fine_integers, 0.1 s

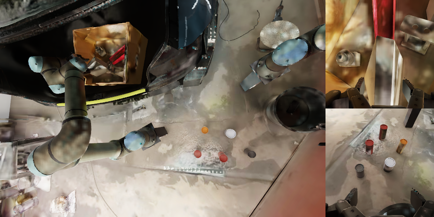R -449 -419 499, 12 58 -81, 99 -7 10, 87. L 599 512 708, 24 -29 -93, -96 8 -27, 66. Camera -86 63 1444, 21 19 -96, -47 -84 -27
-44926,-41854,49869,-19457,-18641,-7289,8697,59905,51224,70776,20375,-22927,6037,6644

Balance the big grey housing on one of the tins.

-44943,-41856,49865,-19461,-18641,-7289,8760,60202,50882,69894,20201,-22941,6135,6660
